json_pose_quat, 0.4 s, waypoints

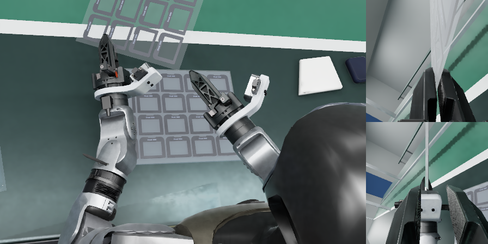R 291 16 173, 86 50 -10, 20 -50 -84, 24. L 394 156 120, 98 10 17, 20 -48 -85, 2. Camera -4 201 706, 36 -26 -90, -10 -97 24
{"right": {"position": [0.291, 0.016, 0.173], "rotation": [0.465, -0.720, 0.177, -0.483], "gripper": 0.024}, "left": {"position": [0.394, 0.156, 0.120], "rotation": [0.417, -0.571, 0.294, -0.643], "gripper": 0.002}}

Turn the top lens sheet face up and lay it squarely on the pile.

{"right": {"position": [0.285, -0.008, 0.181], "rotation": [0.448, -0.712, 0.206, -0.500], "gripper": 0.025}, "left": {"position": [0.388, 0.155, 0.113], "rotation": [0.401, -0.547, 0.343, -0.649], "gripper": 0.000}}
